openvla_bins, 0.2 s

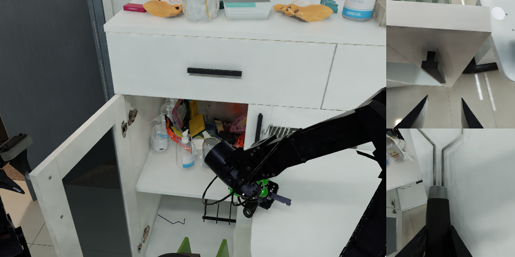R 151 150 816, 29 26 92, 86 34 -37, 29. L -392 130 805, 64 72 26, -29 53 -80, 39. Camera 609, 0 -83 -56

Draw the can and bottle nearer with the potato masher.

125 115 115 128 127 128 0 124 106 121 129 93 128 115
